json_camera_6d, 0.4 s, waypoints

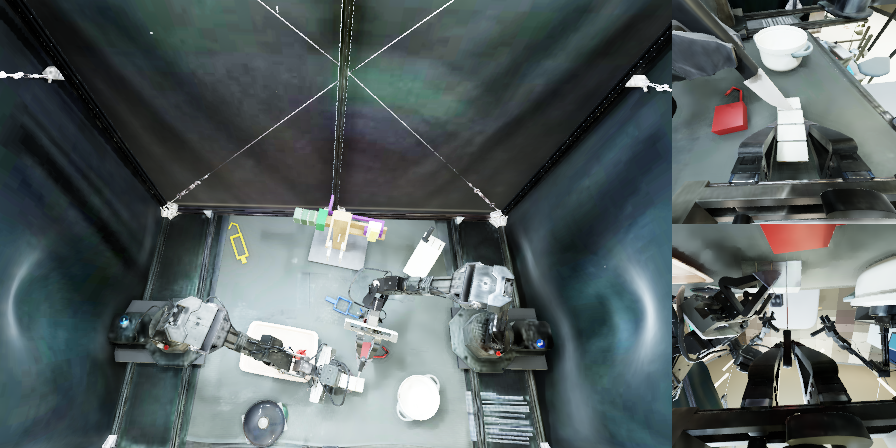R 72 386 1044, -26 96 -12, 97 25 -7, 10. L 40 468 1115, 82 43 37, -25 87 -43, 36. Camera 1227, 3 -44 -90
{"right": {"position": [0.072, 0.386, 1.044], "rotation": [0.037, 0.139, 0.990, 0.966, 0.249, -0.071], "gripper": 0.010}, "left": {"position": [0.040, 0.468, 1.115], "rotation": [0.508, -0.261, -0.821, -0.252, 0.866, -0.431], "gripper": 0.036}}

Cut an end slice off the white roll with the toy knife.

{"right": {"position": [0.071, 0.387, 1.049], "rotation": [0.047, 0.144, 0.988, 0.965, 0.249, -0.083], "gripper": 0.000}, "left": {"position": [0.040, 0.468, 1.115], "rotation": [0.508, -0.260, -0.821, -0.253, 0.866, -0.431], "gripper": 0.032}}
